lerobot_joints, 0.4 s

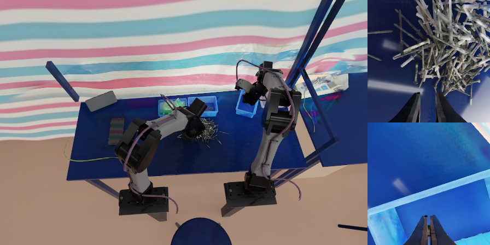R joints -14 120 91 -53 -17 -60, 425 -280 64, 19 26 -95, 74 -67 -4, 2. L joints -41 100 62 -37 5 -66, 260 -19 57, 13 -24 -96, 39 -88 28, 14. Camera -172 44 973, 48 -1 -88, -6 -100 -2
{"right_j1.pos": -13.9, "right_j2.pos": 119.8, "right_j3.pos": 90.7, "right_j4.pos": -53.5, "right_j5.pos": -17.4, "right_j6.pos": -60.1, "right_grip.pos": 2, "left_j1.pos": -41.4, "left_j2.pos": 100.0, "left_j3.pos": 61.9, "left_j4.pos": -36.6, "left_j5.pos": 5.4, "left_j6.pos": -66.1, "left_grip.pos": 15}

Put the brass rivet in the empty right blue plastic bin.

{"right_j1.pos": -14.3, "right_j2.pos": 121.9, "right_j3.pos": 90.1, "right_j4.pos": -46.9, "right_j5.pos": -15.8, "right_j6.pos": -60.4, "right_grip.pos": 15, "left_j1.pos": -42.1, "left_j2.pos": 101.3, "left_j3.pos": 60.7, "left_j4.pos": -37.8, "left_j5.pos": 5.1, "left_j6.pos": -66.5, "left_grip.pos": 15}
